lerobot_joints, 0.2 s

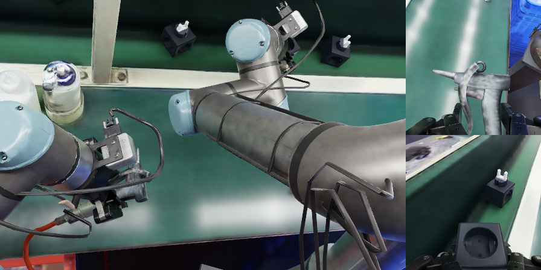R joints -56 -110 -126 -17 46 -109, 609 -276 81, 57 -46 -69, -67 -74 -6, 58. L joints -113 -50 -151 -53 70 -148, 148 -6 137, 11 -42 -90, -86 -50 13, 55. Camera -5 0 862, 38 -16 -91, 23 -94 27
{"right_j1.pos": -55.7, "right_j2.pos": -110.4, "right_j3.pos": -125.7, "right_j4.pos": -16.8, "right_j5.pos": 45.8, "right_j6.pos": -109.2, "right_grip.pos": 67, "left_j1.pos": -113.4, "left_j2.pos": -49.6, "left_j3.pos": -150.7, "left_j4.pos": -53.1, "left_j5.pos": 69.6, "left_j6.pos": -148.2, "left_grip.pos": 62}

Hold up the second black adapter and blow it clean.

{"right_j1.pos": -57.4, "right_j2.pos": -99.2, "right_j3.pos": -136.1, "right_j4.pos": -6.5, "right_j5.pos": 53.4, "right_j6.pos": -120.6, "right_grip.pos": 21, "left_j1.pos": -113.5, "left_j2.pos": -49.6, "left_j3.pos": -150.7, "left_j4.pos": -53.1, "left_j5.pos": 69.7, "left_j6.pos": -148.2, "left_grip.pos": 16}
